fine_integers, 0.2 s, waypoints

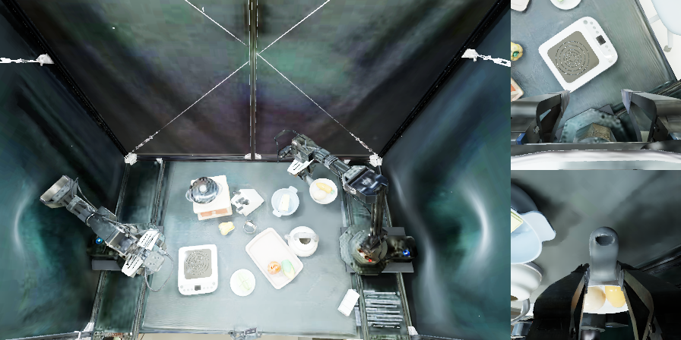R 290 -241 99, -28 -26 -92, 70 -71 -1, 26. L -85 315 225, -17 -33 -93, -89 46 0, 63. Camera -241 -15 1249, 44 0 -90, 1 -100 0
29049,-24069,9929,27287,11297,-5549,2602,-8478,31523,22493,14558,-24009,2800,6300

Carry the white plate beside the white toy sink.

26889,-22181,15080,28762,8781,-5301,0,-8471,31545,22483,14553,-24013,2801,6300
